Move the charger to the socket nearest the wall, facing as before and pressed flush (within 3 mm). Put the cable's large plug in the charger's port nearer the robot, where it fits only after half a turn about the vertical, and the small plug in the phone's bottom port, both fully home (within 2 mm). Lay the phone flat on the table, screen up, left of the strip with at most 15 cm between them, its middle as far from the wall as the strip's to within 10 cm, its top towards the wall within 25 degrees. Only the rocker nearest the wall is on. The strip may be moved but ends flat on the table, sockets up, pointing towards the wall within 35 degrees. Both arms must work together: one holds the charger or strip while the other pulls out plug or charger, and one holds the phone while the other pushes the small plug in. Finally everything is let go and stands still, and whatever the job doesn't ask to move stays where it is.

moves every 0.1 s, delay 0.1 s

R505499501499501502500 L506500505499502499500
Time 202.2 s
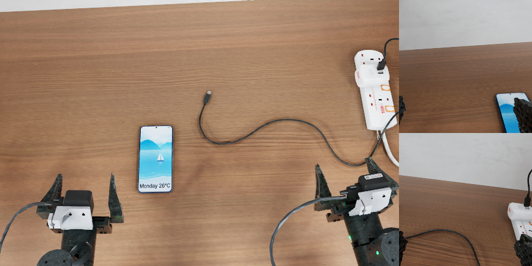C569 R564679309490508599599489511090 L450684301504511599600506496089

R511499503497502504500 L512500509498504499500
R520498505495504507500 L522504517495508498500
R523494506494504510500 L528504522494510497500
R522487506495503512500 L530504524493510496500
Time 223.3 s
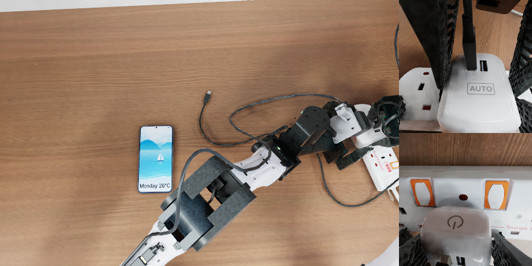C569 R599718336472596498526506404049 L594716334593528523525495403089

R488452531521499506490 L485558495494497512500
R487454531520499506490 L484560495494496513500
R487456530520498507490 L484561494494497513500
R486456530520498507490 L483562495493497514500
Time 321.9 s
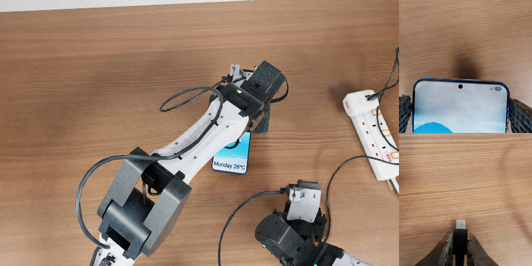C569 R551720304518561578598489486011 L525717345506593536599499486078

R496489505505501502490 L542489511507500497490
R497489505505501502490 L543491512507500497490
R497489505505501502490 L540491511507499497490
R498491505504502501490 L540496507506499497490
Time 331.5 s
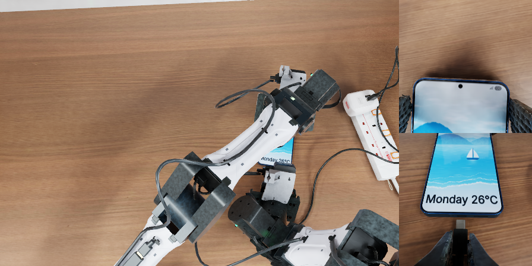C569 R540721316521553582598491481011 L550724351510589544599497484078

R501500502 L503526488497500503490
R501500501 L503526488497500503490
R501501501 L502527487496500504490
L502527487496500504490
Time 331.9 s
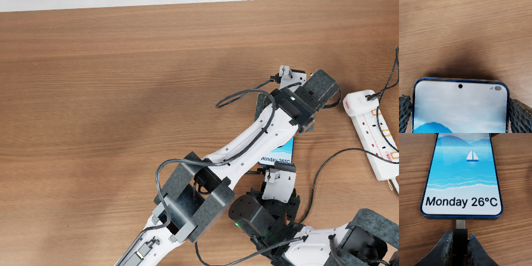C569 R541721316521553582598491481011 L550724351510589544599497484078

L502526487496501503490
L503526488497501503490
L502527487496500504490
L502526487496500504490
L503526487496501504490
L503526488497501503490
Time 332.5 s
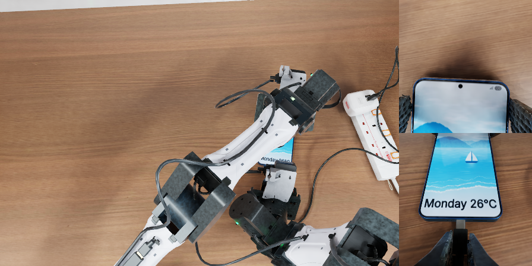C569 R541721317521553582598492481011 L550724351510589544599497484078

L503526488497500503490
L502527487496500504490
L502527487496500504490
L502526487496501504490
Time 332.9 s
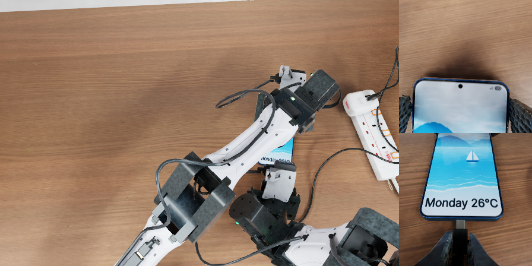C569 R541721317520553582598492481011 L550724351510589544599497484078

L503526488496501503490
R501500500 L503526488496500503490
R502500501 L502526487496500504490
L502526487496501504490
R501501501 L503526488497501503490
R501500501 L503526488496500503490
L502527487496500504490
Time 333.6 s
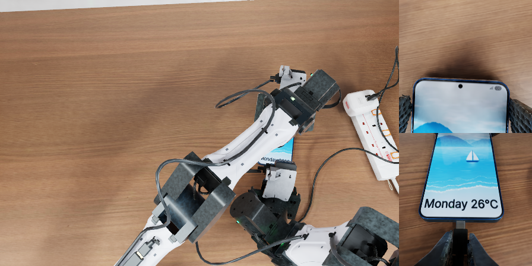C569 R541721317520554582598492481011 L550724351510589544599497484078

L502526487496500504490
L503526487496501503490
L503526488496500503490
L502526487496500504490
L503526487496501503490
L503526488496501503490
L502526487496501504490
L502526487496501504490
L503526487496501503490
R501499502500501500490 L503527485495501503490
R502497503501502500490 L503528483494501504490
R503494507503503501490 L504530479492503504490
R504491509504504501490 L506530476492503503490
R504491509504504500490 L506531475491504503490
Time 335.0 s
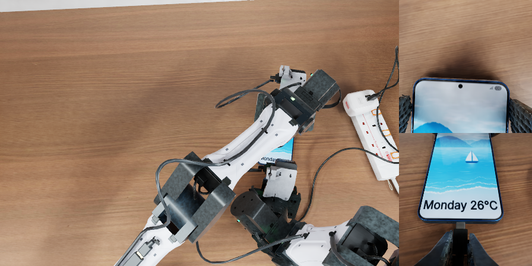C569 R541721318520554582598492481011 L550724351510589544599497484078

R504489510505505500490 L506532472490504503490
R505487512507506500490 L506533470489505503490
R506485514508507500490 L507534467488506503490
R506484513508507499490 L507535465487506503490
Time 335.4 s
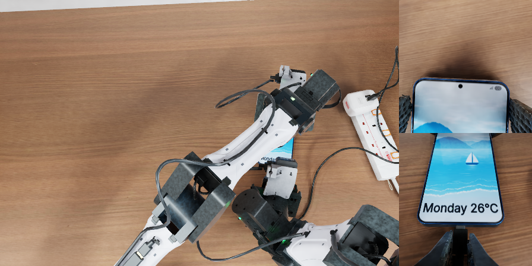C569 R541721318520554582598493481011 L550724351510589544599497484078

R506483513509507499490 L507536464486506503490
R507481514509508499490 L508536462486507503490
R507482514509508499490 L508536462486507503490
R507481514509508499490 L508536462486507503490
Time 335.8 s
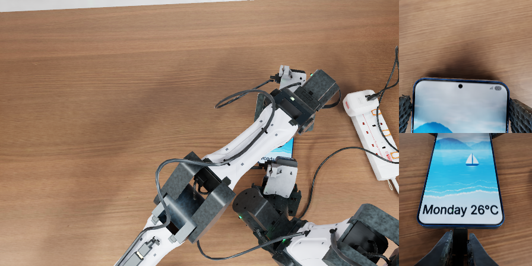C569 R541721319520554582598493481011 L550724351510589545599497484078

R507482514509508499490 L508536462486507503490
R507482514509508500490 L508536462486507503490
R507482514509508500490 L508536462486507503490
R507482514509509500490 L508536462485507503490
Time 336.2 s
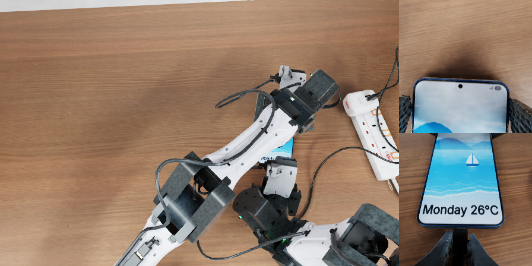C569 R541721319520554582598492481011 L550724351510589545599497484078

R507482513509509500490 L508536462485507503490
R507482513509508500490 L508536462485507503490
R505486510507506500490 L506524471489505502514
R503491507505504500490 L504512481493503502512
R503491506505504500490 L505511482494503501509
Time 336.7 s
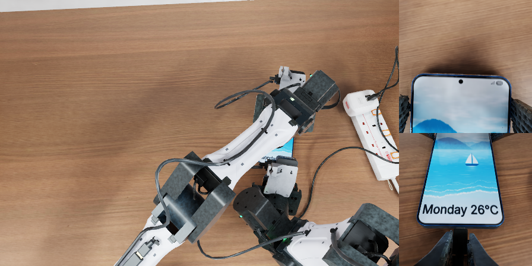C569 R542721319520554582598493480011 L550725350509590543599497484084

R499497501502501499490 L505499494498502500500
R497501497499499499490 L503488503502500499500
R497501497 L504487503
R497500498500499500525 L506488502
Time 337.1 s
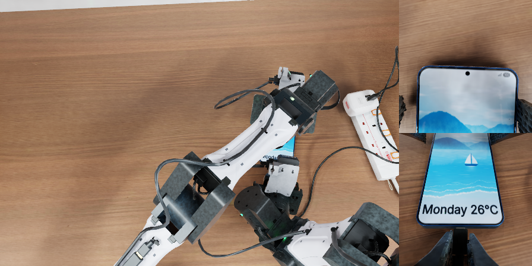C569 R542721319521554582598493480011 L549725350509590542599498484089

R497499499501499500525 L507488502
R496499499501499500519 L507488502502501498500
R497499499 L507488502502501498500
R497500498 L508488503503501498500
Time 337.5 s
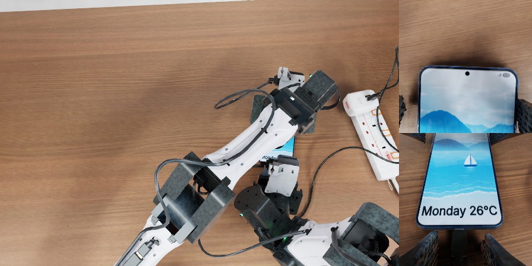C569 R542721320521554582598493480035 L549725349508590542599498484089

R497500498 L508488503503501498500
R497500498 L508489503503501498500
R498500498 L507489503502501498500
R498497498 L507485503503501498500
R499494498 L508481503503501497500
R499486496 L509472505504501496500
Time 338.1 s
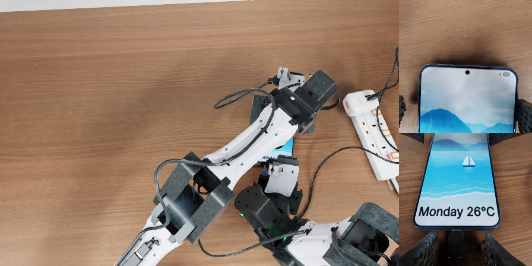C569 R542721319521554581598492480035 L549725349508591541599499484089

R498476496 L510462506505501496500
R497464492503500503500 L508449507506501495500
R496457488504500504500 L506442508506500494500
R497452483505501506500 L496440505505500495500
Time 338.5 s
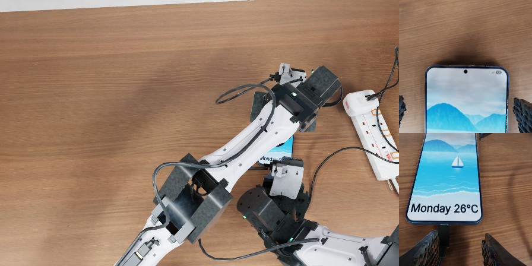C569 R545716316523557579597486482035 L548720348507591540599500483089

R498450481506501507500 L490434506505500494500
R497458486507502507500 L488439506505500495500
R495467492507503508500 L491445505505500495500
R495480498506503506500 L498459504505501495500
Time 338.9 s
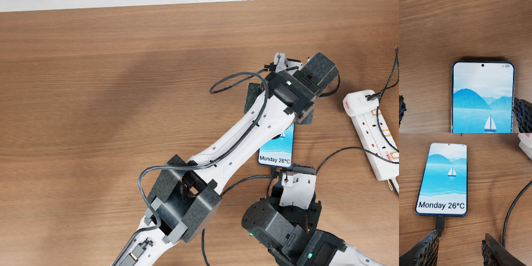C569 R546704309521556580598487483035 L543709349506592540599501484089

R496486500505502505500 L504468503505501495500
R496489501504501504500 L506471502505501495500
R495490501503501503500 L506471503505501495500
R495491501503501503500 L506471503505501495500
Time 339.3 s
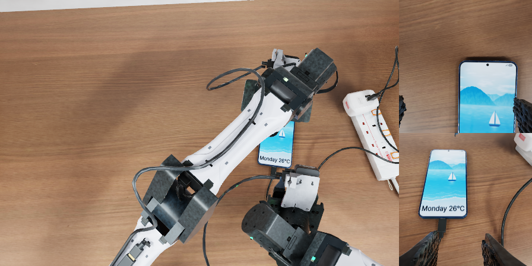C569 R546702308521555581598490481035 L542708349506592539599501483089

R495492501503501503500 L506471503505500495500
R495492501503501502500 L506471503505500494500
R495492501503500502500 L506470503505500494500
R495492501503500502500 L506471503505500494500
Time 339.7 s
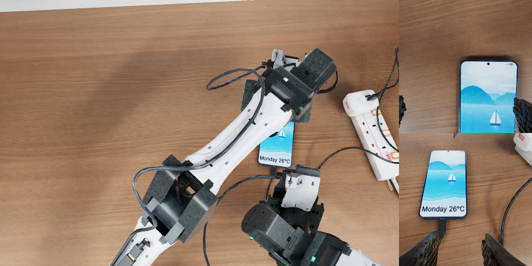C569 R546702308521555581598491481035 L542708348505592539599502483089

R496493501502500502500 L506470503505500494500
R496493501502500502500 L506471503505500494500
R495493501503500502500 L506470503505500494500
R495493501503500502500 L506470503505500494500
R496493501502500502500 L506470504505500494500
R496493501502500502500 L506470504505500494500
R495493501502500502500 L506470504505500494500
R495493501503500502500 L506470504505500494500
R495493501503500502500 L506470504505500494500
R496493501502500502500 L506472504505500495500
R496493501502500502500 L504477503504500496500
R495493501502500502500 L502488501502500498500
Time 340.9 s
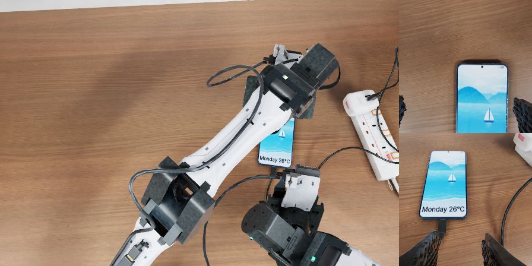C569 R546701308521555581598491480035 L543702349509590542598498483089

R495493501502500502500 L501498500
R495493501502500502500
R495493501502500502500
R495493501502500502500
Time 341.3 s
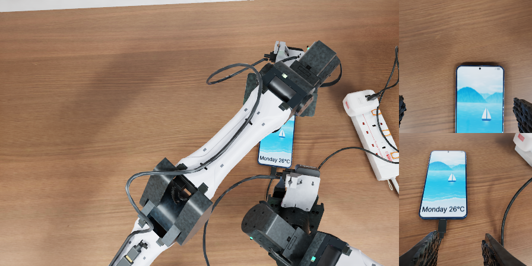C569 R546701308521555581598491480035 L543700349510590543598497483089

R496494500
R498496500
R500497500
R500498500 L500502500
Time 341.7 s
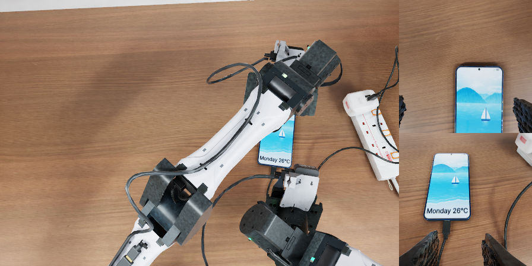C569 R545700308521554581598492481035 L543700350510590543598497483089

R500498500 L500502499
R500498500 L500503499
R500498500 L500503499
R500498500 L500503499
L500503499
L500503499
L500503499
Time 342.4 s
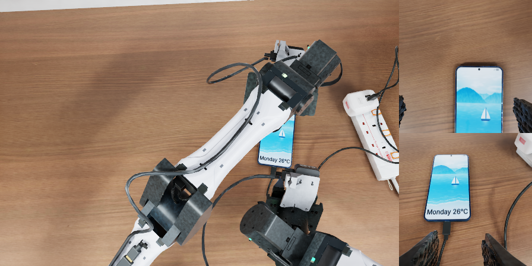C569 R545700308521554582598493480035 L543699350510590543598497483089

L500503499
L500503499
L500503499
L500503499
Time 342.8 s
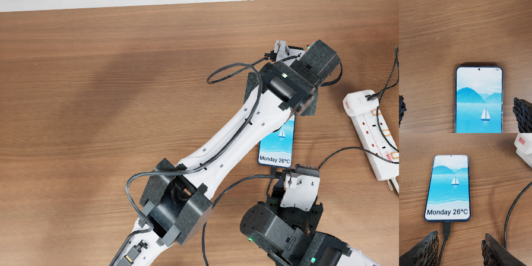C569 R545700308521554582598493480035 L543699350510590543598497483089

done
